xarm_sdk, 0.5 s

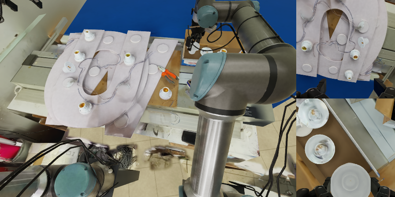R 784 -111 109, -1 0 -100, -80 60 1, 73. L 521 526 484, 41 9 -91, -22 98 0, 88. Camera 78 -7 752, 44 15 -89, 17 -98 -8
right.set_servo_cartesian([783.9, -111.0, 109.0, 179.7, -0.3, -127.2])
right.set_gripper_position(712)
left.set_servo_cartesian([521.1, 526.2, 483.9, -180.0, 24.8, -167.2])
left.set_gripper_position(850)

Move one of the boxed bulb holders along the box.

right.set_servo_cartesian([787.8, -134.0, 115.3, 179.9, -0.1, -128.9])
right.set_gripper_position(316)
